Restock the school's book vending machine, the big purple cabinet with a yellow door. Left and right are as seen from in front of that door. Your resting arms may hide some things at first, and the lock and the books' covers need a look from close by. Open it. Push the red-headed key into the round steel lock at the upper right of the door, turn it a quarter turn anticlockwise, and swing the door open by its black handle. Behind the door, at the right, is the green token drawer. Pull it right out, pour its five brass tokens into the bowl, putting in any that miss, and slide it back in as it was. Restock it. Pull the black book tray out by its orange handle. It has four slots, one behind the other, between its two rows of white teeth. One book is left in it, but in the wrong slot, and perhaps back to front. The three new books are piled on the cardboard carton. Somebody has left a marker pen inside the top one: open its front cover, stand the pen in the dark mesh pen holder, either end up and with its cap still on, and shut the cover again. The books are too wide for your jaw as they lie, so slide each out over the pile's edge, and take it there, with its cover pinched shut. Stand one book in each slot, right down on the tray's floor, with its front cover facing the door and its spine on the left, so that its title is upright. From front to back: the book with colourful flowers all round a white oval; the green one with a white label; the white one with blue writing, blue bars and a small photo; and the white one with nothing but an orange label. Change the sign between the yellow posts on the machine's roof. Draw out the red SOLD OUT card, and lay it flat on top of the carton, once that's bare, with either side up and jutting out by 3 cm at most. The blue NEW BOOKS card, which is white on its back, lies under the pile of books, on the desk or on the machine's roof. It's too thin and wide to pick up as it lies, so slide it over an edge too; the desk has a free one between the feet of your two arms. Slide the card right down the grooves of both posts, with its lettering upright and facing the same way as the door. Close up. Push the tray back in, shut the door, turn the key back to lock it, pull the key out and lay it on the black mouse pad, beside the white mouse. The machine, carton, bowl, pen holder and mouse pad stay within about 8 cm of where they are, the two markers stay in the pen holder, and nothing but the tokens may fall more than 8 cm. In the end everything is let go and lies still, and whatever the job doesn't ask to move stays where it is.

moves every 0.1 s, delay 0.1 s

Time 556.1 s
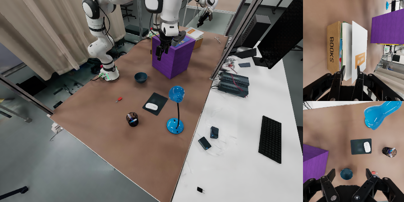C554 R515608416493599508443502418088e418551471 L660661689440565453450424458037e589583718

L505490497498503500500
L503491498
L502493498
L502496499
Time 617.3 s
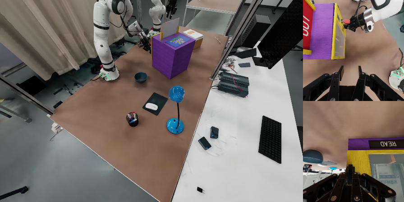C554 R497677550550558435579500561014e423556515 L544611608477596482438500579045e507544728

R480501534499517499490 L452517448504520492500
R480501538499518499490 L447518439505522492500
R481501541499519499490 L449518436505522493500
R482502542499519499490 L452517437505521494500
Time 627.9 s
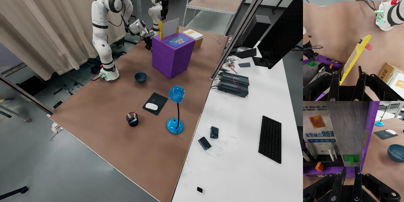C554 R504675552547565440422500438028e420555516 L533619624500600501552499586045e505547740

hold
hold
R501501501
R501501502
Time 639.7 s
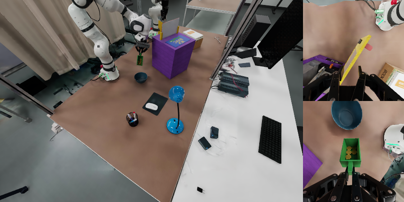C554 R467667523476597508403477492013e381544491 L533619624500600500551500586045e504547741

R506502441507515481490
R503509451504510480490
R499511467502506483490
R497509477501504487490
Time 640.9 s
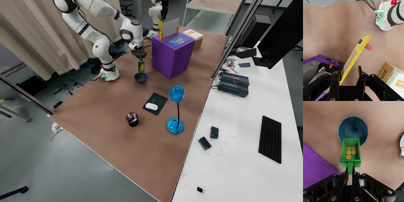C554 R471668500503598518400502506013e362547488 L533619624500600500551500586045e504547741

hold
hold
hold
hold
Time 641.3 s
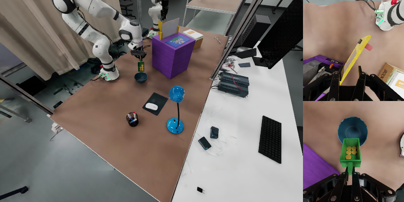C554 R470668500504598519400503507013e361548488 L533619624500600500551500586045e504547741

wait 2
R500502494509500500490
R499504487517500499490
R498503476528500499490
R497502469535500499490
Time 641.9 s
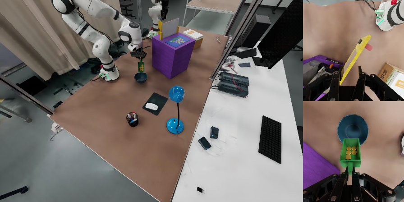C554 R471668499505597524400504507013e361548487 L533619624500600500551500586045e504547741

R496500465539499499490
R498498462541499499490
R502496460539498500490
R505498458536498501490
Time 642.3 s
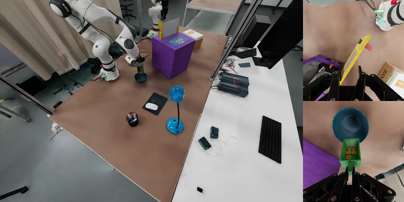C554 R468667490511577563401505510013e368547478 L533619624500600500551500586045e504547741

R506502459531497502490
R506506461528496502490
R505511462526495503490
R504515463525495504490
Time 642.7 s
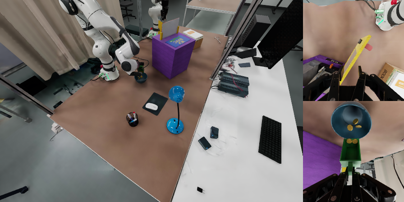C554 R468663481515552584401507513013e386545474 L533619624500600500551500586045e504547741

R502519462525495504490
R499522461525495504490
R498524462526495504490
R497524464527495504490
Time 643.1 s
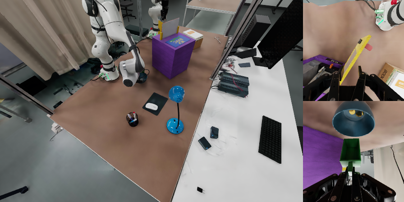C554 R469664472514525596401506513013e423554469 L533619624500600500551500586045e504547741

R498521470524495504490
R498518475521496504490
R498512483514496504490
R498506489509496504490
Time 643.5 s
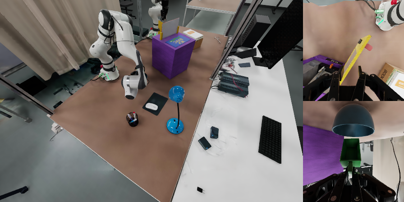C554 R468669465514504599401504513013e441570459 L533619624500600500551500586045e504547741

R499502493505496504490
R499499496503496504490
R498498497503496504490
R497499498503497505490
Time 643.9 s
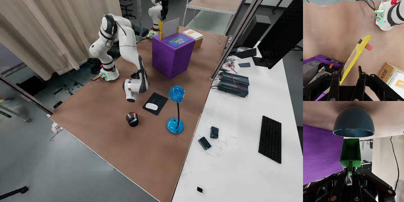C554 R469671463512500599401505512013e444575456 L533619624500600500551500586045e504547741

R497498506495497506490
R497496515488498506490
R497492529476498505490
R497486542466499504490
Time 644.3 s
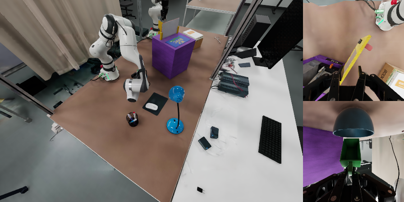C554 R469671463511501599401502511013e445576457 L533619624500600500551500586045e504547741

R496481547466499503490
R494476548471500501490
R493476545476502499490
R491482540478503499490
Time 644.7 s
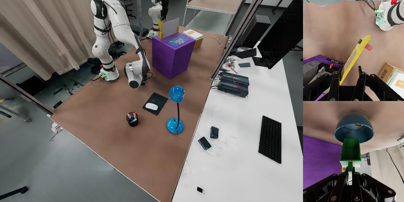C554 R471670471506534594400499507013e430557472 L533619624500600500551500586045e504547741

R490486545473503499490
R491488552467503499490
R494488560463502498490
R498484565460501495490
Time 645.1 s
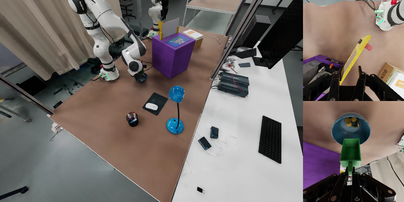C554 R470670481503562578400495507013e395545475 L533619624500600500551500586045e504547741

R500484562459501494490
R496492556459502495490
R494502545462502496490
R494509535466502497490
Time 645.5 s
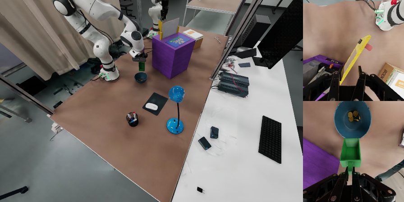C554 R472665501502588547400499506013e369546480 L533619624500600500551500586045e504547741

R495510522474501497490
R497509513481501497490
R499506504488500497490
R499505497493500497490
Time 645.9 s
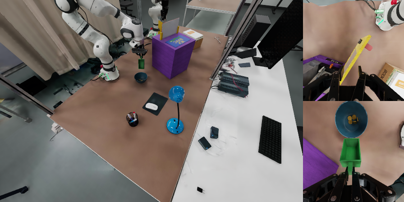C554 R471667511502597524400500507013e364547486 L533619624500600500551500586045e504547741

R500504494496500498490
R500503493498500498490
R500503494498499498490
R499503495498499498490
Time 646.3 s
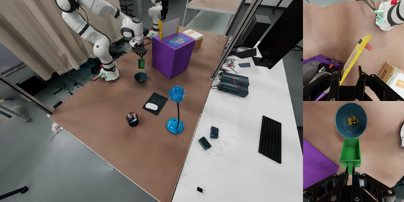C554 R471667511502598520400501508013e364547487 L533619624500600500551500586045e504547741

R499503496
R499502498
hold
hold
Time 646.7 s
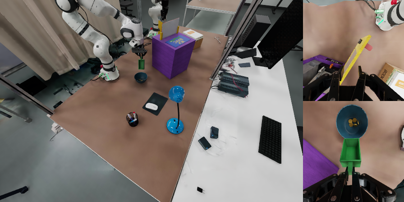C554 R471668510503598519400502507013e364547487 L533619624500600500551500586045e504547741

hold
hold
hold
hold
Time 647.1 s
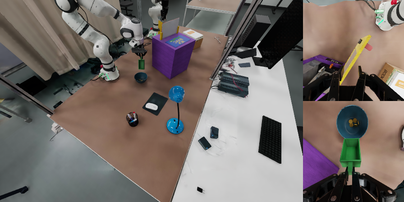C554 R471668510504598518400503507013e363547487 L533619624500600500551500586045e504547741

hold
hold
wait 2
R498499512497498502490
R496497523494495504490
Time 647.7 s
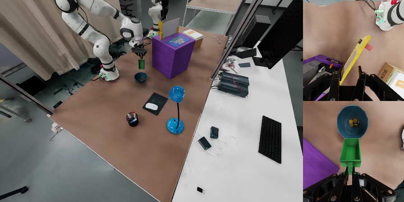C554 R471668510504598518400503507013e363547487 L533619624500600500551500586045e504547741

R493495543486490507490
R492493560480485511490
R494495576474480510490
R497499587470477509490
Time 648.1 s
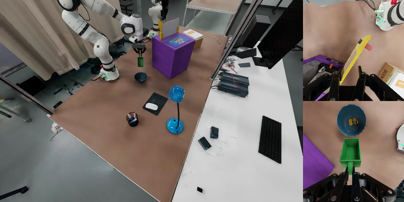C554 R468666521499600504400500497013e365547490 L533619624500600500551500586045e504547741

R503508594470476504490
R507515599472475500490
R513523600475476496490
R517528600478477494490
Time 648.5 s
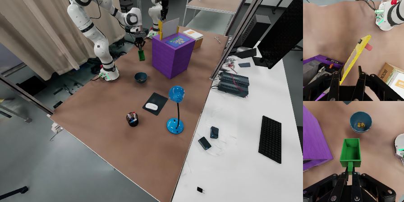C554 R467666545507595470404498472013e381545498 L533619624500600500551500586045e504547741

R524532596481479492490
R528535593482481492490
R532536578484484492490
R532537566485487493490
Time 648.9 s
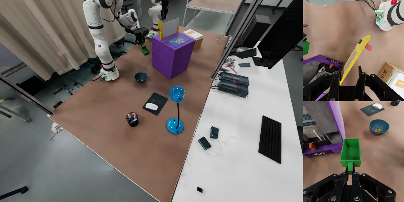C554 R472671570532583455415504448013e408549509 L533619624500600500551500586045e504547741

R531532541487490495490
R529526521488492496490
R527518501491496498490
R524511488493498500490
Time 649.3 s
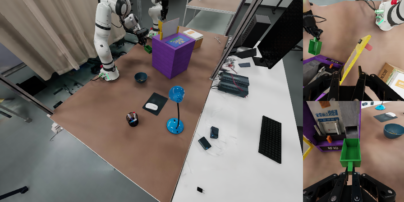C554 R481678582545574450423505437013e425559520 L533619624500600500551500586045e504547741

R521506482495500502490
R518504479496500502490
R515504478497499503490
R514505477497499504490
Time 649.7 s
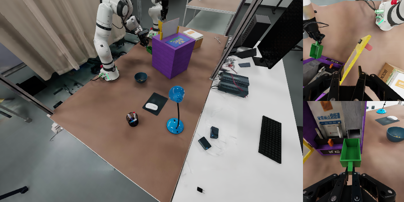C554 R487680579547571448422506437013e427560520 L533619624500600500551500586045e504547741

R510505477498498504490
R508504478498498504490
R506504479499497504490
R505503480499497504490
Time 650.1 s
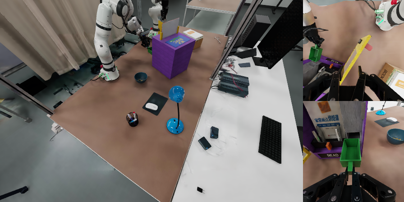C554 R490680574547571447422505438013e427560519 L533619624500600500551500586045e504547741

R504503481499497504490
R503502481498497504490
R503502482498497504490
R502503483499497504490
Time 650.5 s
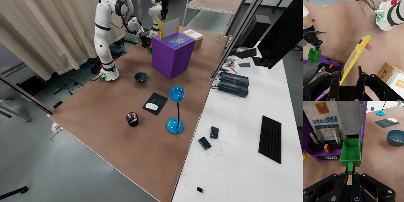C554 R492680570547571447422505438013e426558517 L533619624500600500551500586045e504547741

R502503487499497504490
R501503490499497504490
R501503492499498504490
R500504494499498504490
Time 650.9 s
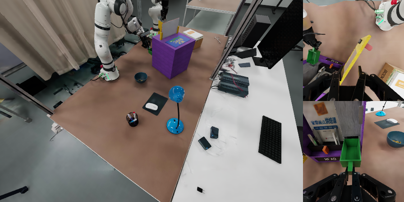C554 R492679568547571447422505438013e425557515 L533619624500600500551500586045e504547741

R500505494499498504490e496498500
R500504494499498503490e496498500
R499502496
R496500499
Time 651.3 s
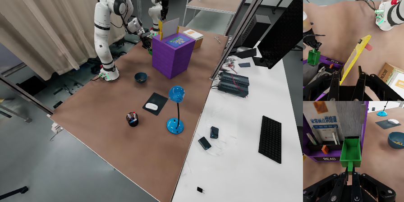C554 R493681566546571447423503436013e425557515 L533619624500600500551500586045e504547741

R495499502
R495499502
R497500501
hold
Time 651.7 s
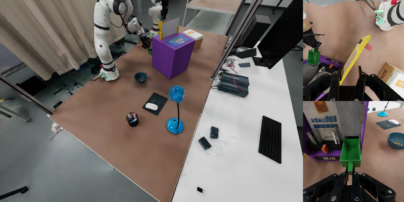C554 R492680567546571448424502435013e424557515 L533619624500600500551500586045e504547741

hold
hold
hold
hold
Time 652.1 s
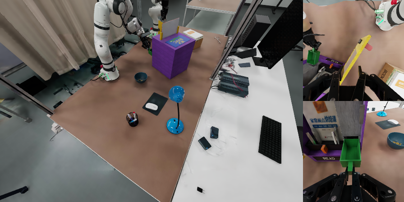C554 R492680566546572447423502436013e424557515 L533619624500600500551500586045e504547741

hold
R501501499499500499490
R502502498497501498490
R503503497496501498490
R504503496495501497490
R505504497495501497490
R506504498496500496490
R508503499497500496490
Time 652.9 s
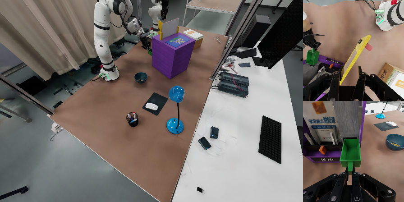C554 R492680565546570445423500436013e424557516 L533619624500600500551500586045e504547741

R509503498498501497490
R508502498498501497490
R508502499498501497490
R507502500498501497490
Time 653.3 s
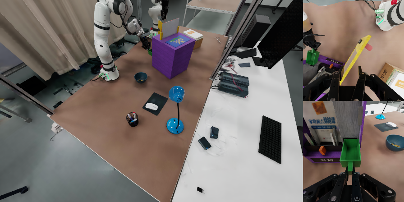C554 R492681564546569445423500436013e424557516 L533619624500600500551500586045e504547741

R507502500498501497490
R507502500498501497490
R506503501499501497490
R505503503
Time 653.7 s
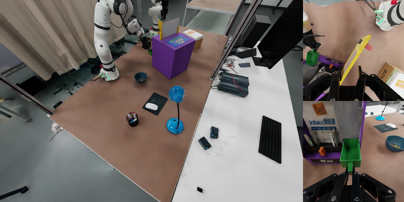C554 R493681563547568443423500436013e425558516 L533619624500600500551500586045e504547741

R503502504
R501500504
R500499503
R499498501
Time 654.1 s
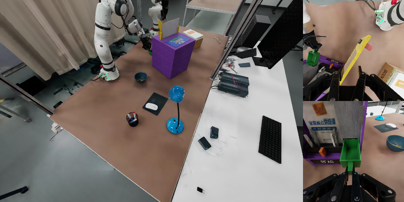C554 R494682564547567443422501437013e427559517 L533619624500600500551500586045e504547741

R499498500
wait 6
R500499498
R501499497
R502499496
R503499494
R504499493
R505500492
R504500492
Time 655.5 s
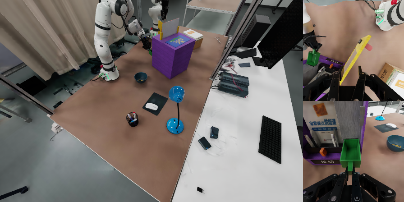C554 R495681564547567443422501437013e427559517 L533619624500600500551500586045e504547741

R504500492
R504501492
R503501493
R502501494
